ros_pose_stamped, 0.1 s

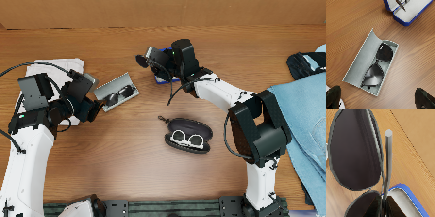R 511 49 109, 60 60 -53, 80 -43 42, 4. L 342 241 180, 59 -41 -69, -61 -79 -4, 69. Camera 60 34 801, 35 -1 -94, -3 -100 0
right_pose: {position: {x: 0.5108, y: 0.0493, z: 0.1088}, orientation: {x: -0.693, y: -0.532, z: -0.482, w: 0.064}}
right_gripper: {position: 0.0036}
left_pose: {position: {x: 0.3422, y: 0.2406, z: 0.1795}, orientation: {x: 0.869, y: -0.302, z: 0.377, w: 0.106}}
left_gripper: {position: 0.0693}

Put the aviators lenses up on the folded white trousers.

right_pose: {position: {x: 0.4762, y: 0.1118, z: 0.1473}, orientation: {x: -0.625, y: -0.464, z: -0.547, w: 0.308}}
right_gripper: {position: 0.0000}
left_pose: {position: {x: 0.3918, y: 0.2247, z: 0.2180}, orientation: {x: 0.761, y: -0.439, z: 0.433, w: 0.201}}
left_gripper: {position: 0.0634}
